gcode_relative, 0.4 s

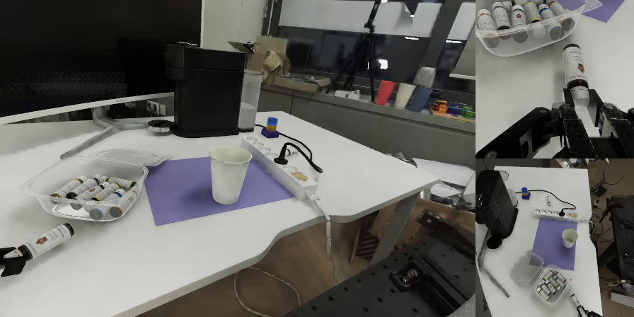R 372 381 32, 44 -71 -55, -85 -52 -1, 22. Camera 44 253 321, 77 -48 -43, -48 -87 11

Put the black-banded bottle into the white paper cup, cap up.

G91 G1 X2.9 Y-13.3 Z83.6 A2.9 B1.3 C-0.3 S0.2
